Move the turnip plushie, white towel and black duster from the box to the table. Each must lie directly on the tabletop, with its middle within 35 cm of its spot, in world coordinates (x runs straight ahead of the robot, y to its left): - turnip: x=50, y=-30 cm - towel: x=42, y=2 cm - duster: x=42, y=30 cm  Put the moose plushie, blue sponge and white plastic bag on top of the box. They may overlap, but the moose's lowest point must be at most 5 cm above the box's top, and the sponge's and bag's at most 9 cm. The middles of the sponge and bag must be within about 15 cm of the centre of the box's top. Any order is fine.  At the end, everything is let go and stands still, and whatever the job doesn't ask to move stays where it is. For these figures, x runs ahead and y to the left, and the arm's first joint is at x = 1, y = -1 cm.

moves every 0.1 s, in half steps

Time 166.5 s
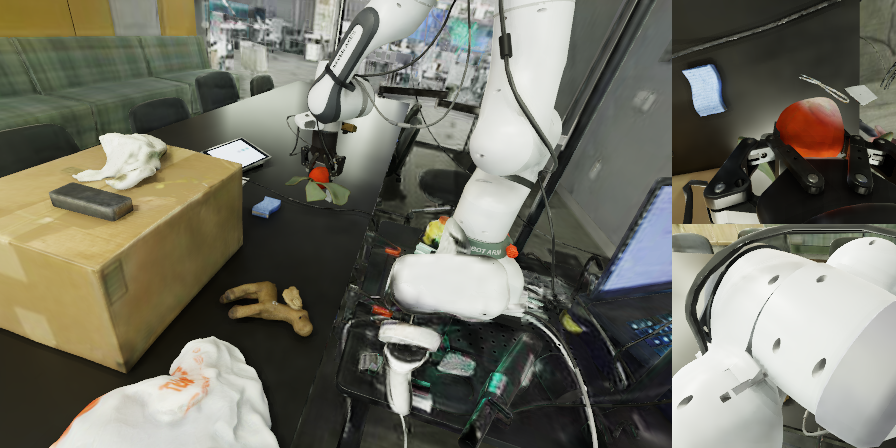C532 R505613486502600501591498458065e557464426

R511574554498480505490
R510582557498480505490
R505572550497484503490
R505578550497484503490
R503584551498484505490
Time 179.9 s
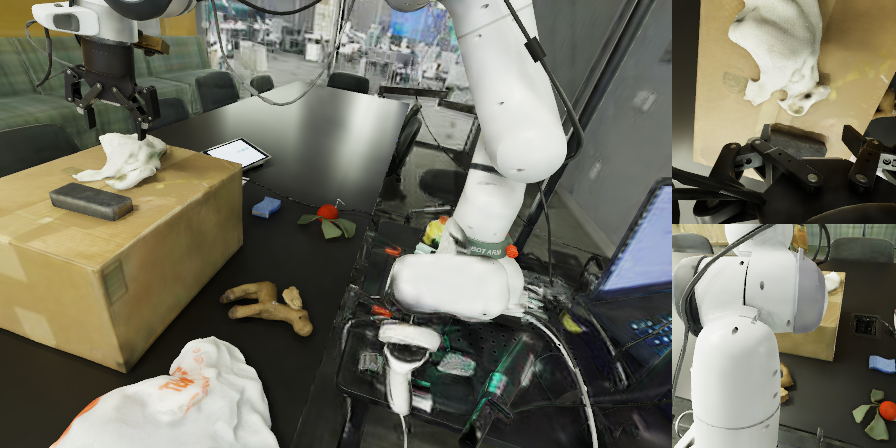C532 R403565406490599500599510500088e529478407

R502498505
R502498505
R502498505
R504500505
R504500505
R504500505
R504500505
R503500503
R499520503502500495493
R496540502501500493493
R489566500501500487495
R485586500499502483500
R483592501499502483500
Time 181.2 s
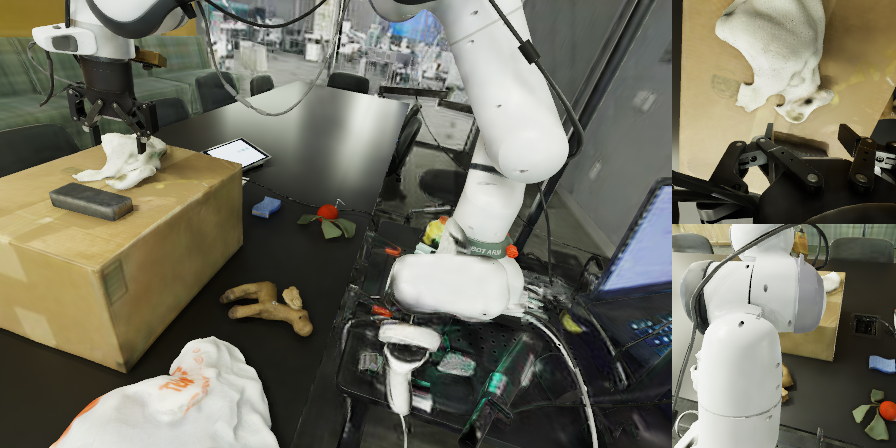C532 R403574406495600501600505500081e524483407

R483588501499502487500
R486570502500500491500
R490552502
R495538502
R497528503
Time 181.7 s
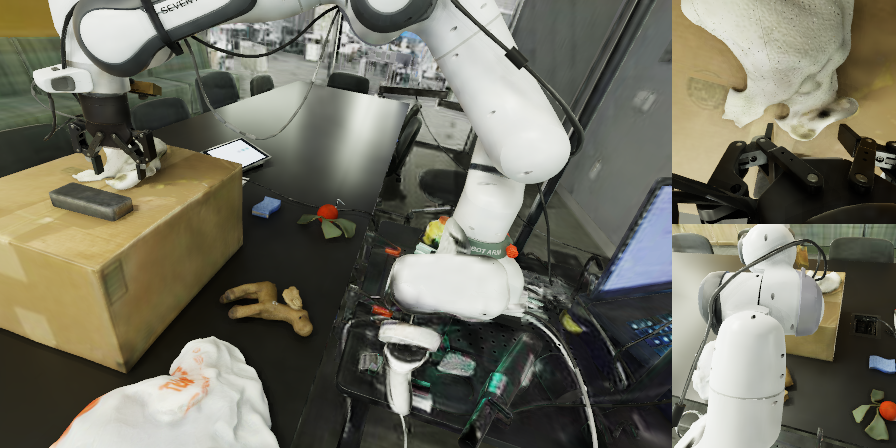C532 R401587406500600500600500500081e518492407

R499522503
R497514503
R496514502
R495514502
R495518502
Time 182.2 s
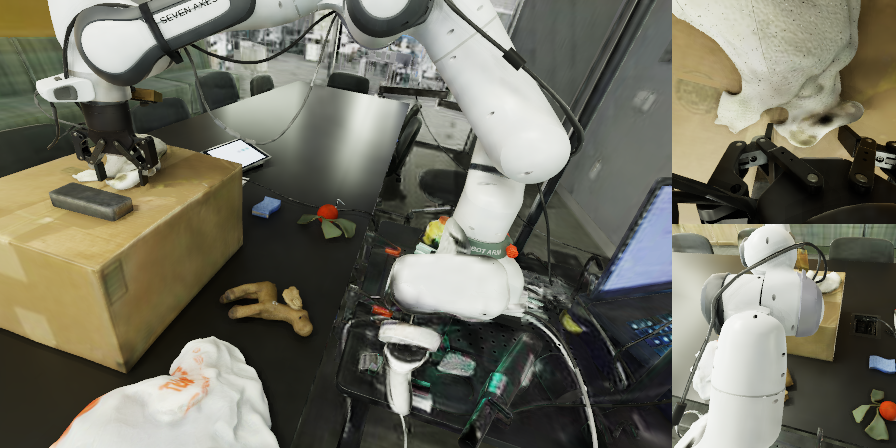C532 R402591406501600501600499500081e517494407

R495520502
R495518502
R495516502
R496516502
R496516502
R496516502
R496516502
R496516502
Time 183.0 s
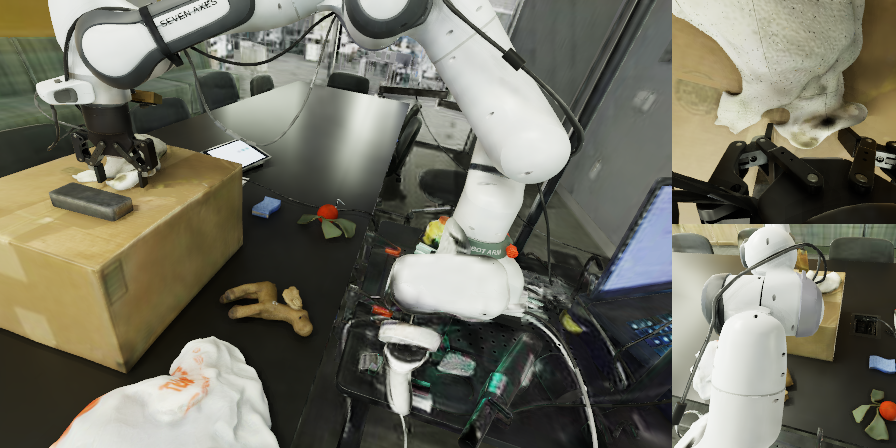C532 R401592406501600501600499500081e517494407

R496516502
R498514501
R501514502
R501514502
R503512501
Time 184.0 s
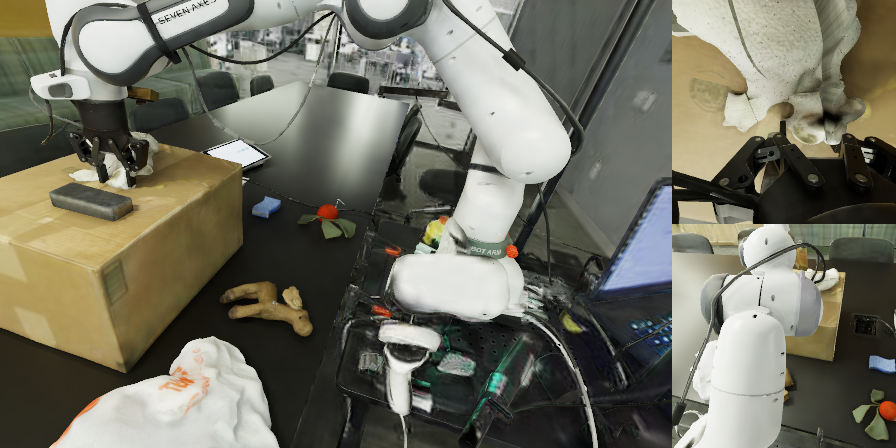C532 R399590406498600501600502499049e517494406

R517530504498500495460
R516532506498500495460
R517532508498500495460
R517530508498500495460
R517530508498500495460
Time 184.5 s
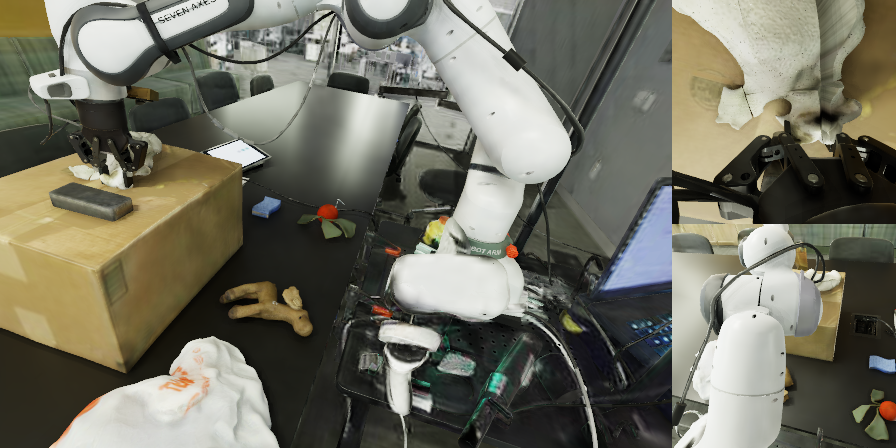C532 R399590406498600501600502500042e517494406

R517530508498500495460
R517530508
R517530508
R517530508
R517530508
R517530508
R517530508
R517530508
R517530508
R517530508
R517530508
R517530508
R517530508
R518512507
R520494506
R523466507
R527436506
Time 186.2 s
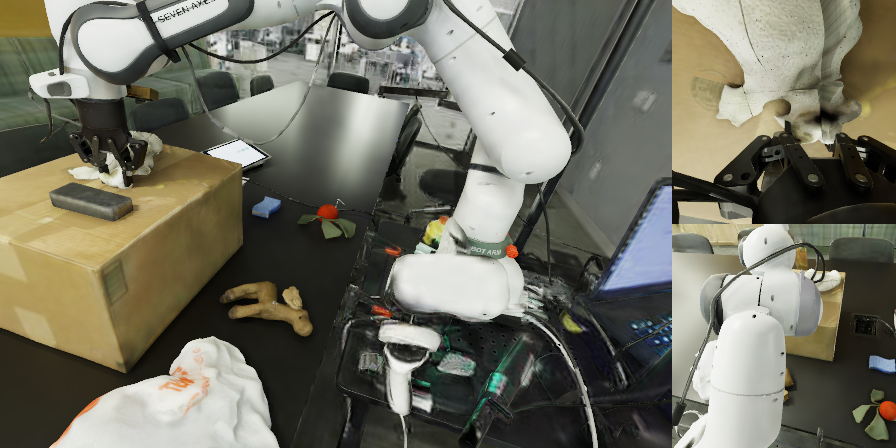C532 R399589406498600501600502499041e517494406

R531398506
R537362504
R545334504
R555322502496496495490
R553366496494496496490
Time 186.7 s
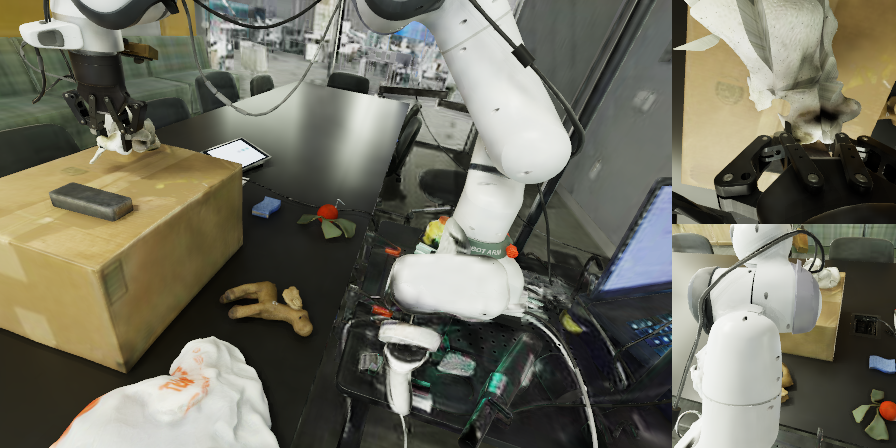C532 R401571408499600504600501498041e521488405

R570378500492494497490
R587386503491492495490
R610408513491490495490
R625424517493490494490
R639440518493490494490
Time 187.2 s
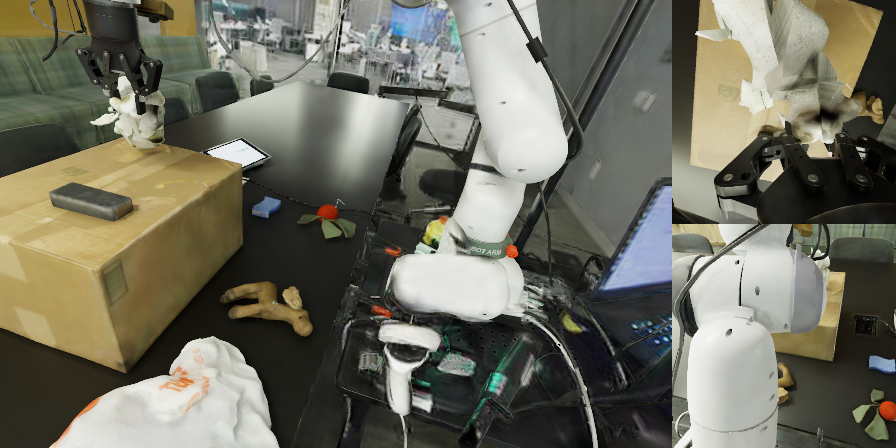C532 R411551412499600503600501499040e531476406

R617460508494490496490
R616470506495490498490
R616476506496490500490
R623478512496490500490
R605480506496490500490
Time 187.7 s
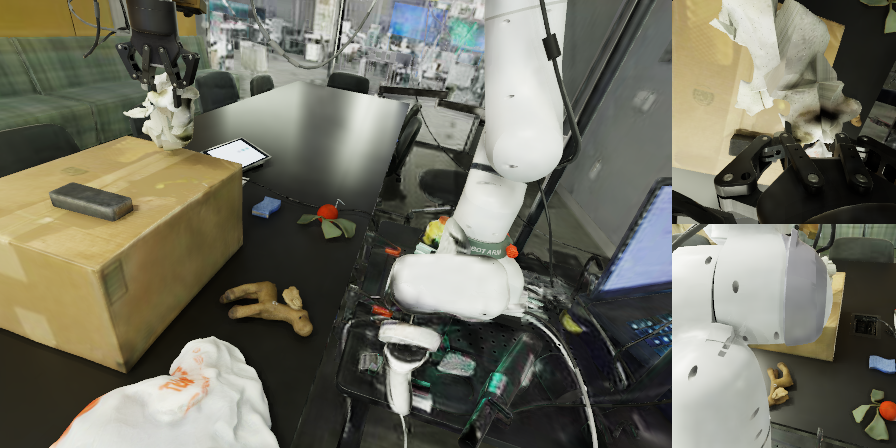C532 R425548416501600502600499501040e543466406

R609480509495490502490
R611480510495490502490
R621482512495490502490
R603482510497490503490
R605482511497490503490
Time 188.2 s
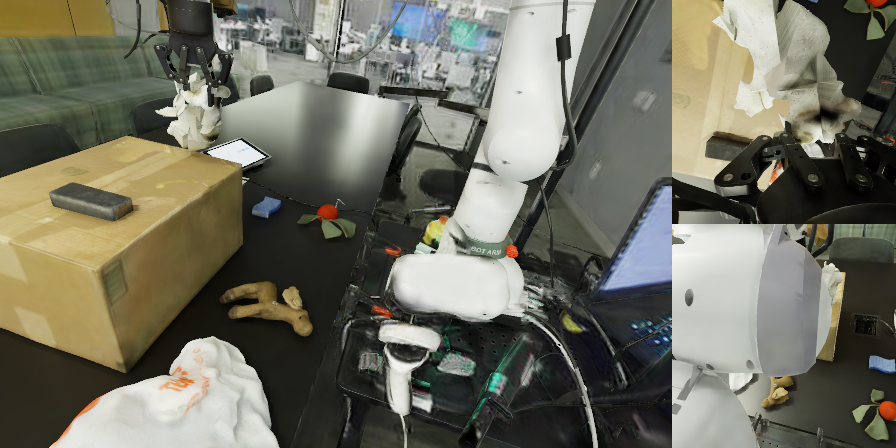C532 R440546420502600502600498504040e556458403

R610484511497490503490
R618486514495490504490
R599488511495492504490
R601494512498492505490
R606500513498492505490
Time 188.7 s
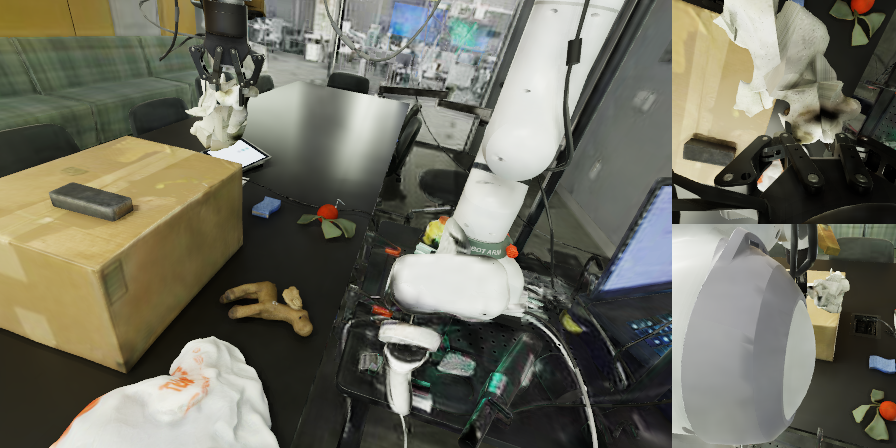C532 R454545425502600502600498506040e568454399

R613508514497490503490
R595504508497492503490
R594514509496492506490
R594524509496490506490
R601536512496490506490
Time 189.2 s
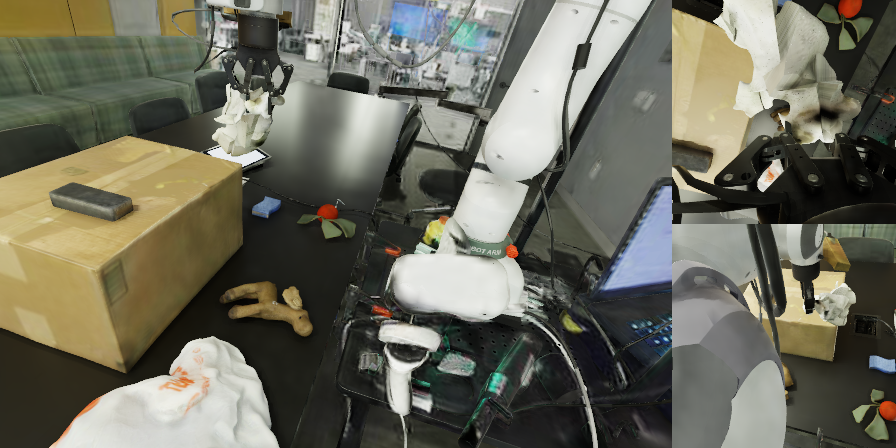C532 R467548428503600502600497509040e577452396

R585528509498492505490
R581536506498492505490
R576544504498490505490
R581558506496490506490
R567546503496492506490
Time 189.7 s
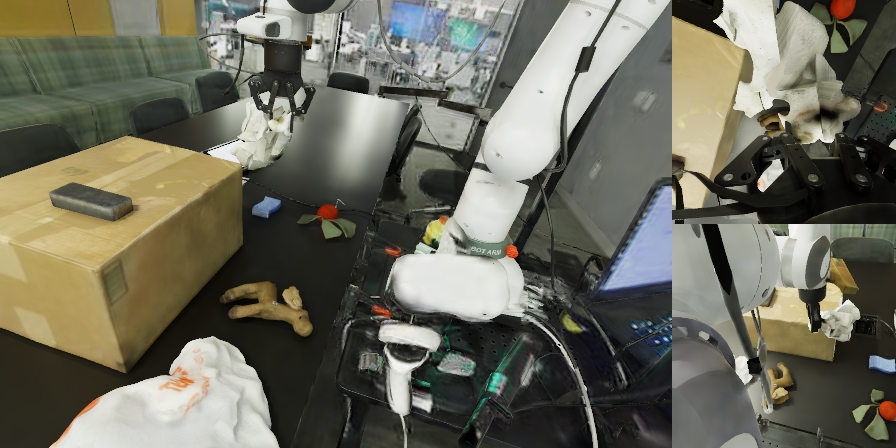C532 R480559432503600501599497512040e584451393

R563552505496492506490
R558558503498492505490
R561568504498492505490
R551554502498492505490
R547558503498492505490
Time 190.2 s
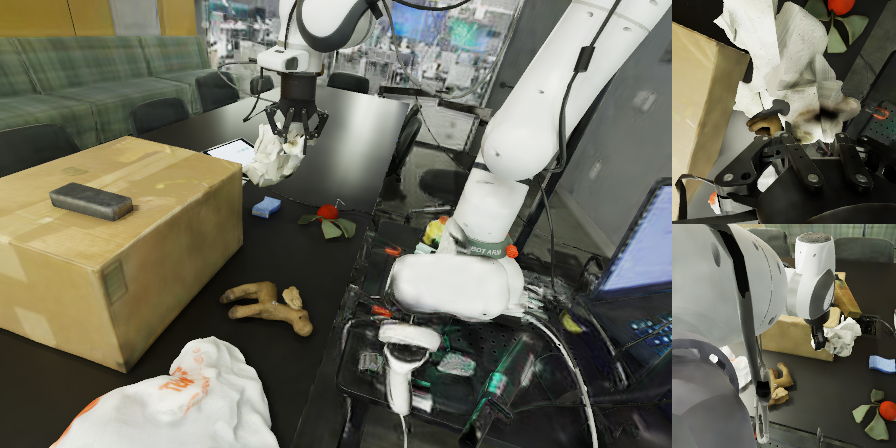C532 R487571434502600501599498514040e585451394

R543564503498492505490
R542578506497492503490
R535564504499492503490
R533572505498492501490
R531576506499492503490
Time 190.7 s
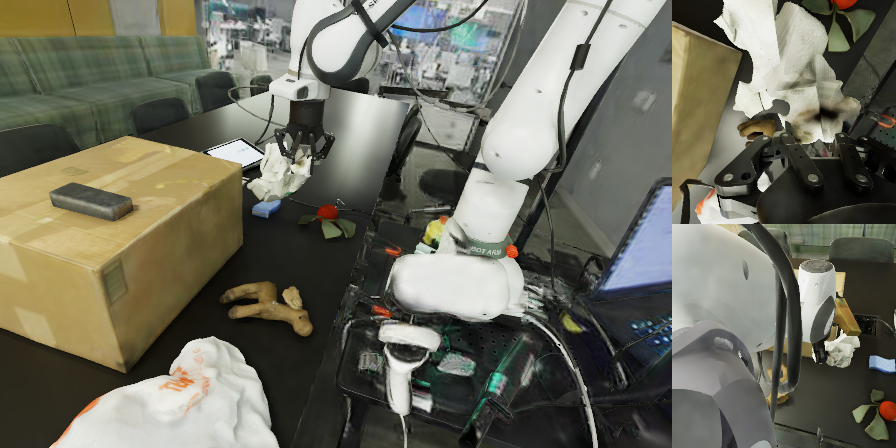C532 R492582434501600501599499516040e583451395

R534588509499490503490
R530570509498492501490
R533574510500492500490
R530576509500492500490
R533586510501490502490
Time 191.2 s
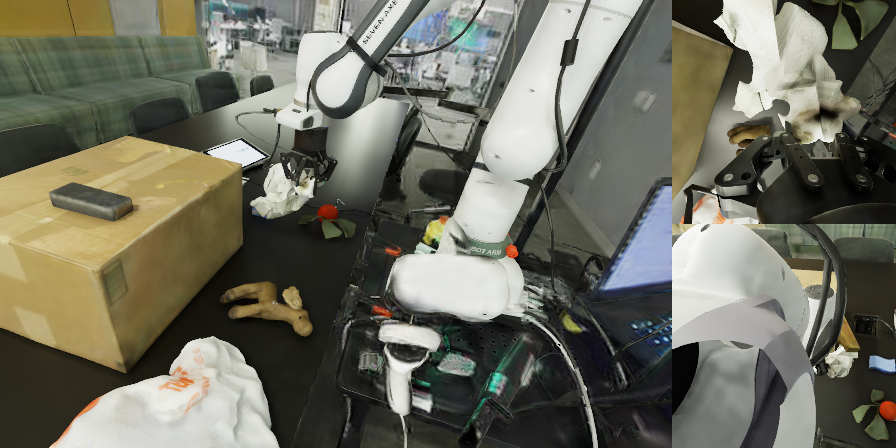C532 R496597434500600500598500518040e574453400

R529570507500490500490
R531574506500492500490
R530578504500492500490
R533586505501492502490
R528570505500492500490
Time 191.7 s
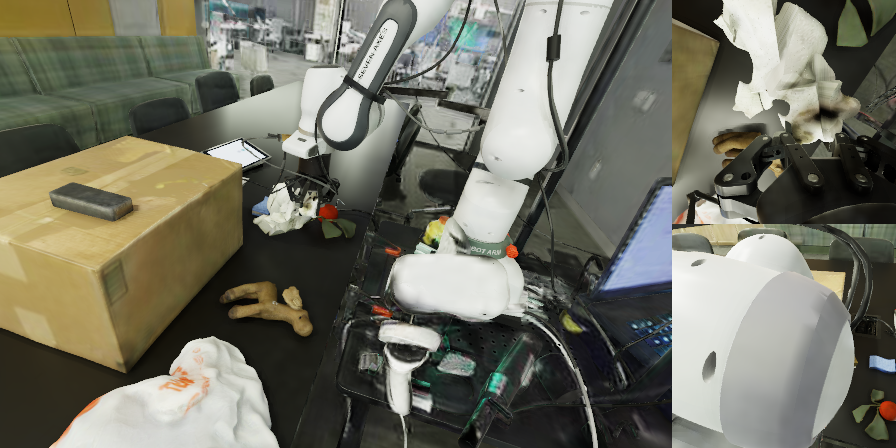C532 R500612434500600500598500521040e563456407

R529574501500492500490
R526578500500494500490
R529586496
R525570493
R525574487500498500490
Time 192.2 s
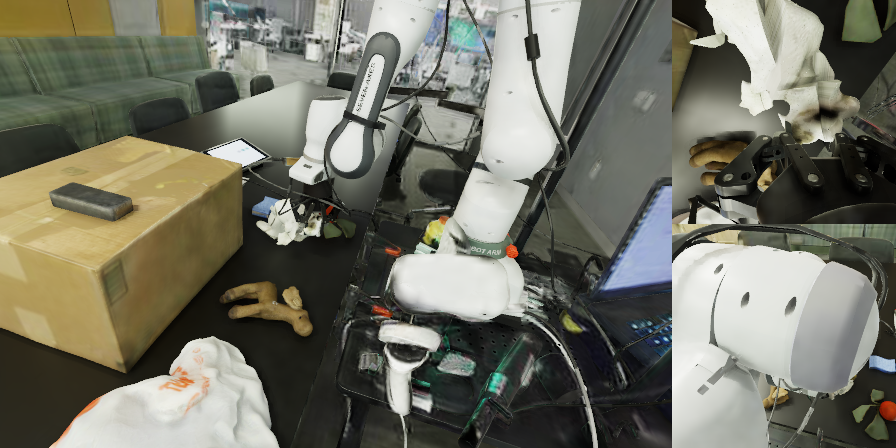C532 R504626434501600500597499524040e551463414

R521578482
R518584481501496502490
R518592477
R517590479
R513580481
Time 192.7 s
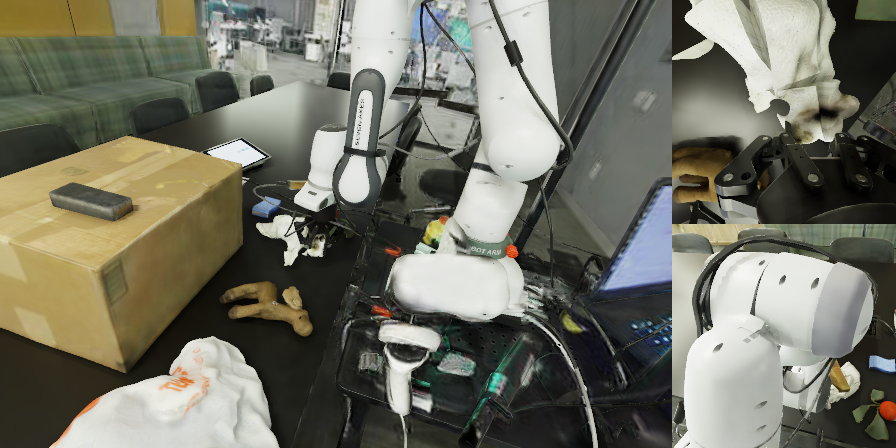C532 R508641431500600500597500525040e538473418

R509568485
R505554487
R504544489
R502534490
R503522492
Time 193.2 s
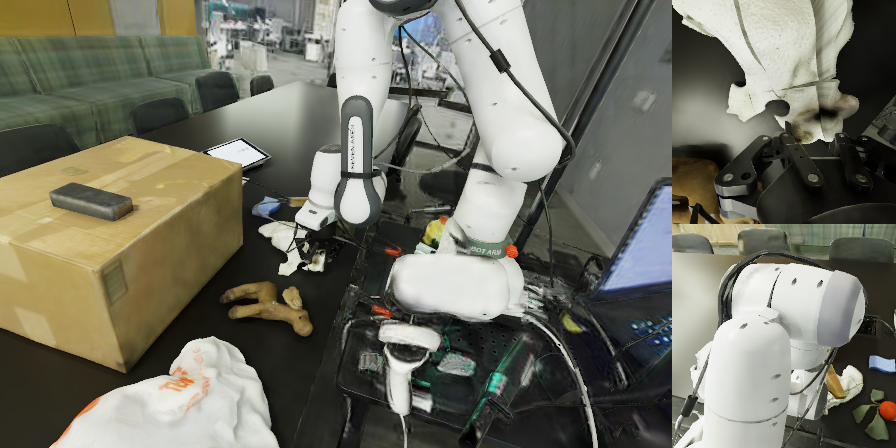C532 R509651428500600500597499526040e529483420

R502518495
R502514495
R504514494
R503514492
R505514491
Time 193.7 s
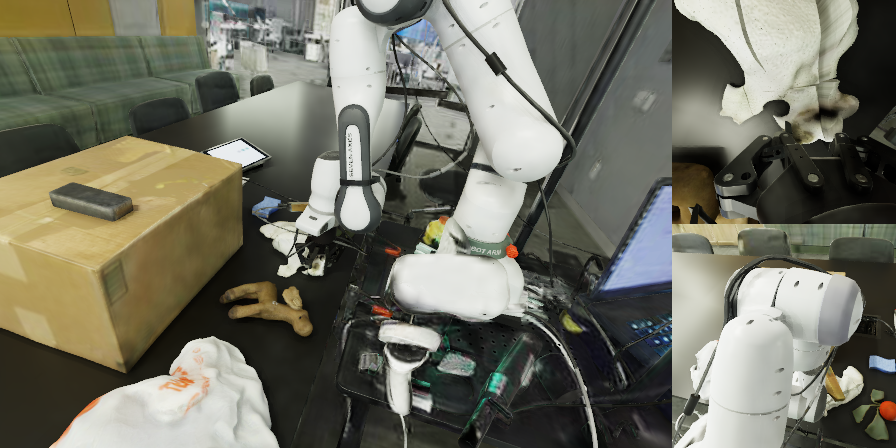C532 R510654428500600500597500526040e526486420

R503510492
R502504495
R502500495
R502498495
R502498495
R502498495
R502498495
R503498497
R503498497
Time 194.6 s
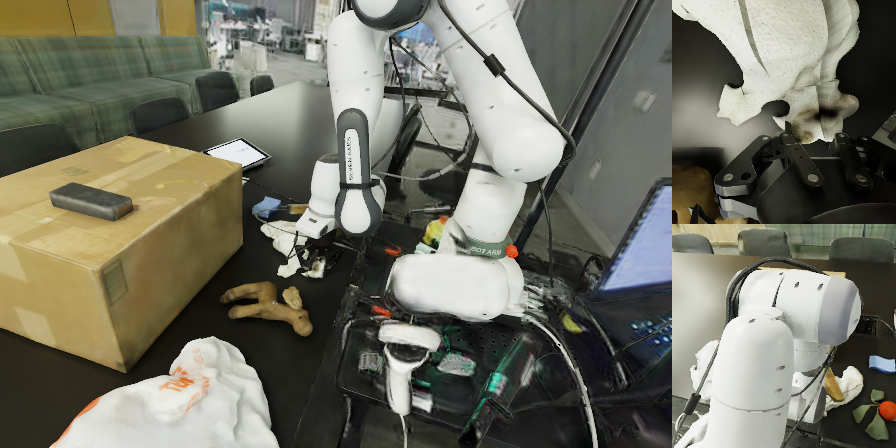C532 R510655427500600501597500526040e525488420

R503498497
R503498497
R503498497
R503498497
R503498497
R503498497
R504498498
R504498498
R504498498
R504498498
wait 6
R501498502500498500540
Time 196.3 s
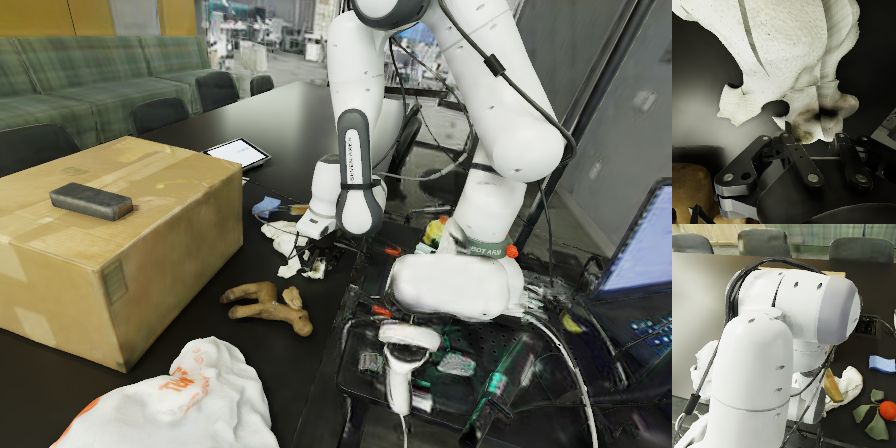C532 R510655427500600500597500526040e525488420

R499498503500498500540
R499498503500498500540
R499498503500498500540
R497498503500498500532
R497498503500498500523
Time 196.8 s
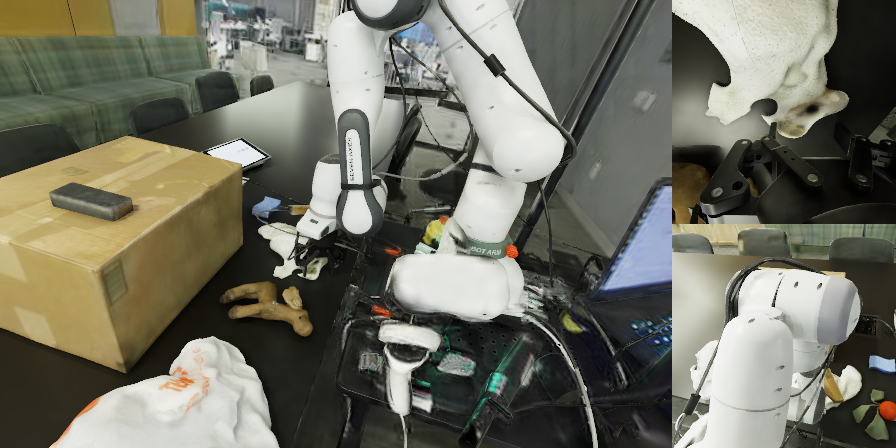C532 R510656427500600500597500526077e525488420

R497498503500498500515
R497498503500498500506
R497498503
R497498503
R497498503
R497498503
R497498503
R497498503
R497498503
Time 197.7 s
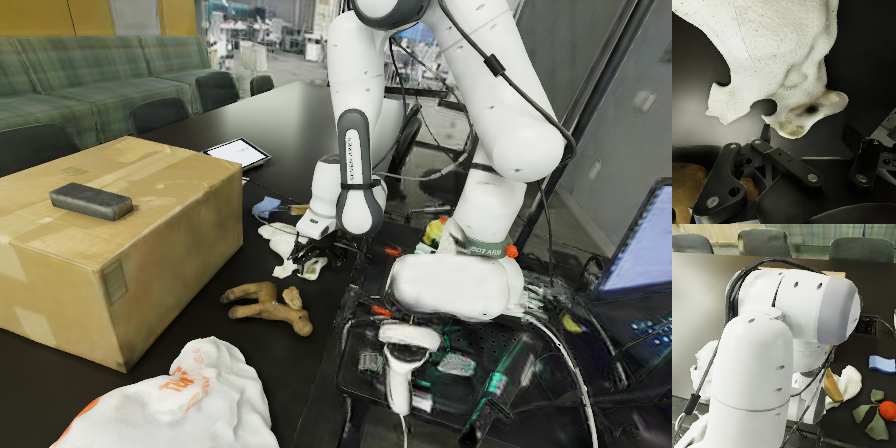C532 R510655427500600500597500526088e525488420

hold
hold
hold
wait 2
R504478498
R502458499
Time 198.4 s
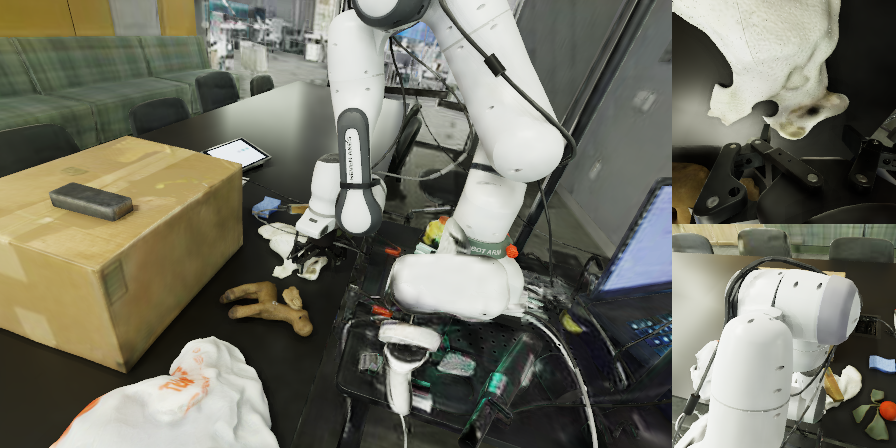C532 R510655427500600501596500527088e526486419

R500428489
R498404481
R491388449497492497500
R482382418493484494500
R475398398492476491500
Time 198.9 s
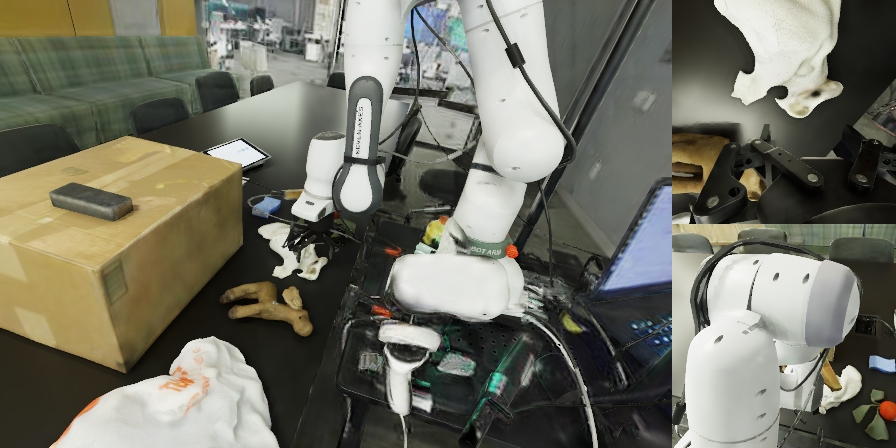C532 R506640422503600499595498533088e536473415

R473416394492474491500
R474436402491474489500
R477452407489472490500
R475464413489470490500
R469472420489470490500
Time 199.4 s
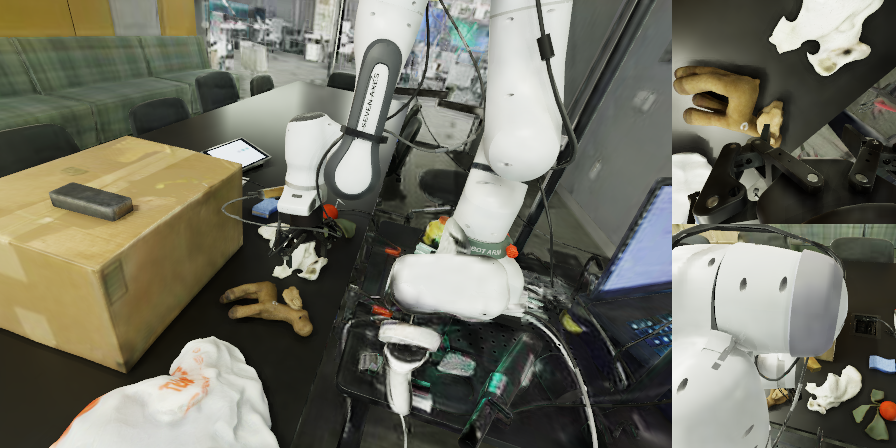C532 R502629404511599495586493551088e546464409

R465480421489474490500
R467486425490478491500
R469492430490484493500
R473496440491488495500
R479502452492492497500
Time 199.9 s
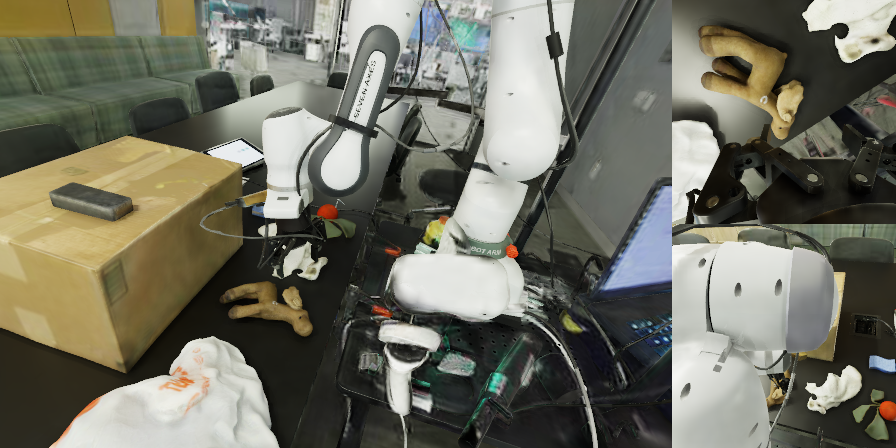C532 R498625394517598494577491563088e547464407

R485512461492494497500
R488522464492496497500
R491528465492496497500
R490532463492496497500
R488532464492496497500
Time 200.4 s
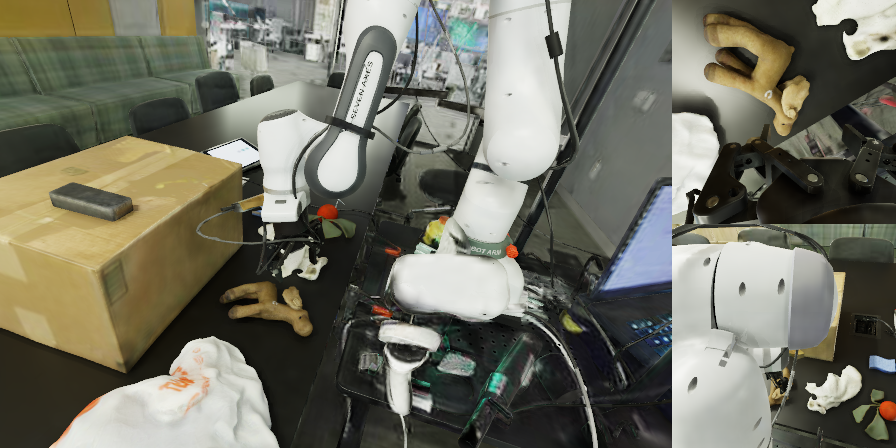C532 R497626392518598493575491566088e546464407

R488532462494496496500
R487530464495496498500
R488526468
R489522474
R489518481
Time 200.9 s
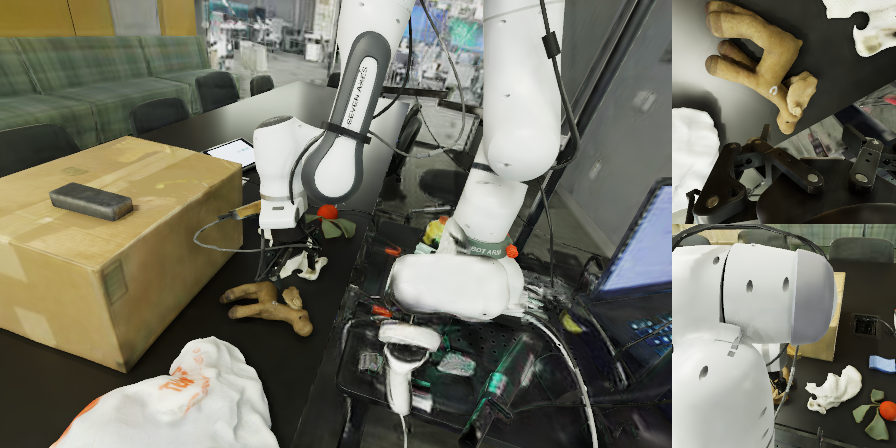C532 R497628389520598492573491567088e543466407

R488516483
R488516483
R490516482
R490516482
R490516482
R490516482
R490516482
R491516484
R493514488
R495508493
